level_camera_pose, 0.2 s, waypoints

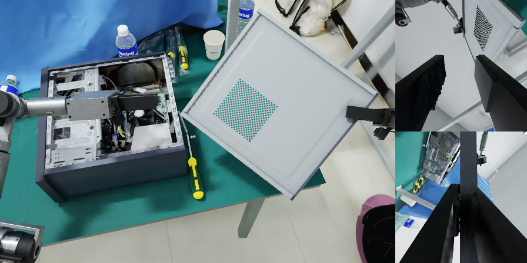R 369 670 470, -98 1 19, -12 -82 -55, 8. L -104 608 458, 100 0 7, -5 70 71, 35. Camera 916, 0 85 53, 100 0 0
R592667368402501519488418445008 L474652364600500507495570571035

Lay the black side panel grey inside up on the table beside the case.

R596678363406501535484410459000 L470652364600500507495571571035
